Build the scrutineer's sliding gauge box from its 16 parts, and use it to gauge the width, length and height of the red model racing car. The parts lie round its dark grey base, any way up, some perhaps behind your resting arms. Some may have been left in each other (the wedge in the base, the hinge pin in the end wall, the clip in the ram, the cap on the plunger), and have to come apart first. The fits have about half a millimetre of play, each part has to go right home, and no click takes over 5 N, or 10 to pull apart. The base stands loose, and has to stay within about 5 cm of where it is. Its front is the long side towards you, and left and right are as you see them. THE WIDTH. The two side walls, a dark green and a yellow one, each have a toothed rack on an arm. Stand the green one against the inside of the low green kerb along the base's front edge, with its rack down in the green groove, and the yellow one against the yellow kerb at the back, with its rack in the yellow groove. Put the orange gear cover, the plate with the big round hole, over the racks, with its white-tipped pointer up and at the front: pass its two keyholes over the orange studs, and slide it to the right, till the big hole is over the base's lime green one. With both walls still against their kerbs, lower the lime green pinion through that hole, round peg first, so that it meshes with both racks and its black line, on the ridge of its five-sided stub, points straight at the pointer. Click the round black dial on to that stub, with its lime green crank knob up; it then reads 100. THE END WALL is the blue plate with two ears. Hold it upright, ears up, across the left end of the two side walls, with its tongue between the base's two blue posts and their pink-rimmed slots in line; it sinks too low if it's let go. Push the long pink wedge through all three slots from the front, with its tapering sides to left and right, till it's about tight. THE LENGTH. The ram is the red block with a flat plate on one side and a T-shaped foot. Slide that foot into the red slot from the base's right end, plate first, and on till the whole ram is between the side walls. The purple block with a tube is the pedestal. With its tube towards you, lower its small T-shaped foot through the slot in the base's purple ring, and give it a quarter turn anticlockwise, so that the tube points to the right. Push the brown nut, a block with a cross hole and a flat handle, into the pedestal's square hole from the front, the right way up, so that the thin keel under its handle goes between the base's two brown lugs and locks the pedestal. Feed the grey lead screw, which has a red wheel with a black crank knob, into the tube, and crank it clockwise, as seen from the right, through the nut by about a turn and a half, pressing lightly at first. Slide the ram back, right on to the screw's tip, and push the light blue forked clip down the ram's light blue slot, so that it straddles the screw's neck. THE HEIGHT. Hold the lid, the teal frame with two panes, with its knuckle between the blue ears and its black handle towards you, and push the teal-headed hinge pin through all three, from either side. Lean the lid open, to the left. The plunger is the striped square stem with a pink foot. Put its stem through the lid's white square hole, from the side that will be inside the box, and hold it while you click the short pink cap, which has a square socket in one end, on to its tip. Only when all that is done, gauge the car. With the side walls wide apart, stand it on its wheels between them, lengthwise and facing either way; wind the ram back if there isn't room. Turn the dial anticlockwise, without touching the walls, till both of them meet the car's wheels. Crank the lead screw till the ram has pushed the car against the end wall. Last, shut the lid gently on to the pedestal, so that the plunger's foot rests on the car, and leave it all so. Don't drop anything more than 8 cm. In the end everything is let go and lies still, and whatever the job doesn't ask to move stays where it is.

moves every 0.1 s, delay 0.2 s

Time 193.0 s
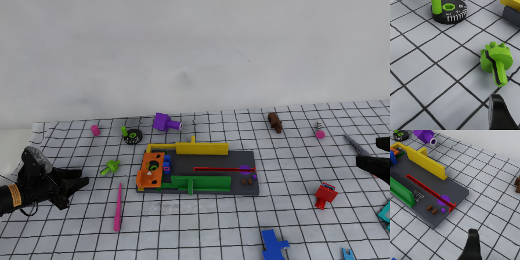C547 R573587316450552569581499559059 L422630333560548564574497433028

hold
hold
hold
L504502504502500502509
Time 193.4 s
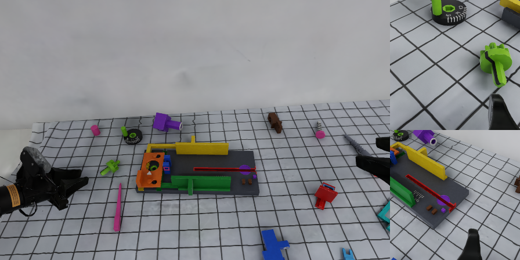C547 R573587316450552569581499559059 L422630333560548564574496433028

L508504507503500504509
L516508515506500507520
L523513520508499510516
L526517523506499509508
L525520524504499507500
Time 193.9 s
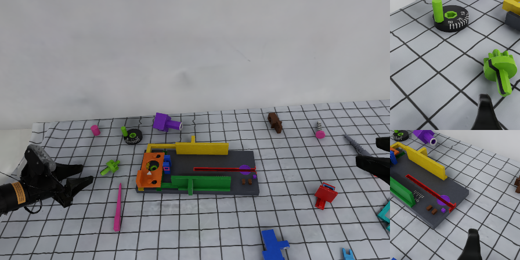C547 R573587316450552569581499559059 L426630337558547566573505432052

L516515516501499504500
L512514514
L510512516
L506510513
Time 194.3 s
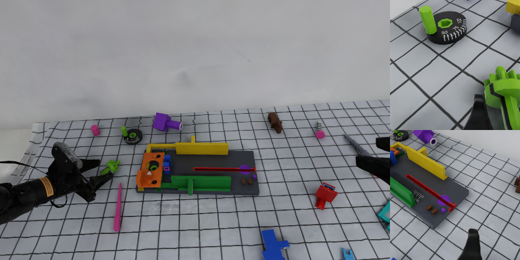C547 R573587316450552569581499559059 L433636343556547568573510432052

L505507509
L503506506
L502504504
L501503503
